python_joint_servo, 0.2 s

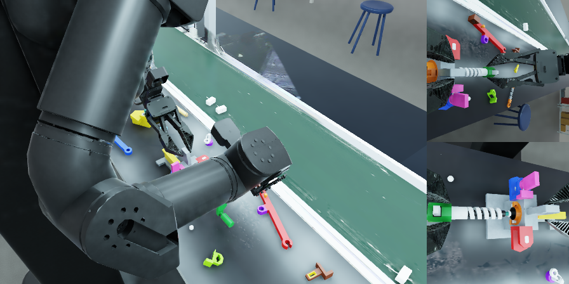R joints 39 -22 -1 -119 43 0 77, 123 -189 77, -11 45 -89, 99 6 -9, 29. L joints 2 54 -65 -114 5 1 -17, 118 -31 123, 4 -86 -50, -100 -4 -1, 24. Camera -169 -601 717, 42 62 -66, 83 -56 0
right.servo_j([0.685, -0.392, -0.016, -2.076, 0.752, 0.005, 1.340])
right.gripper.move(0.029)
left.servo_j([0.037, 0.940, -1.129, -1.995, 0.084, 0.020, -0.295])
left.gripper.move(0.024)

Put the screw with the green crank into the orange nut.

right.servo_j([0.687, -0.391, -0.015, -2.077, 0.754, 0.006, 1.339])
right.gripper.move(0.000)
left.servo_j([0.037, 0.938, -1.132, -1.993, 0.087, 0.023, -0.296])
left.gripper.move(0.000)
